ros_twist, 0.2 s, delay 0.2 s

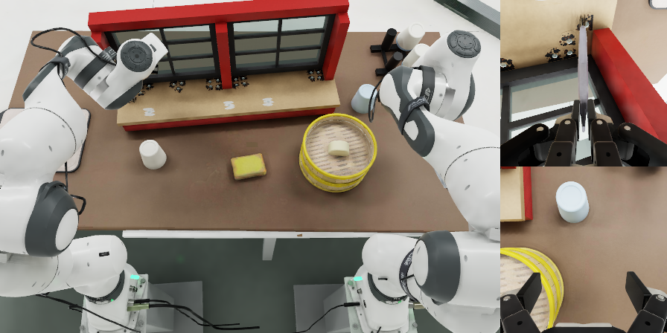R 463 -439 205, 28 2 -96, 7 -100 0, 88. L 582 336 204, 53 31 -79, -11 95 30, 11. Camera -175 -22 1135, 42 1 -91, 0 -100 -1

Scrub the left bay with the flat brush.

right_twist: {linear: {x: -0.006, y: 0.000, z: 0.000}, angular: {x: 0.00, y: 0.00, z: 0.00}}
right_gripper: {position: 0.088}
left_twist: {linear: {x: 0.067, y: -0.118, z: 0.007}, angular: {x: 0.00, y: 0.00, z: 0.01}}
left_gripper: {position: 0.000}
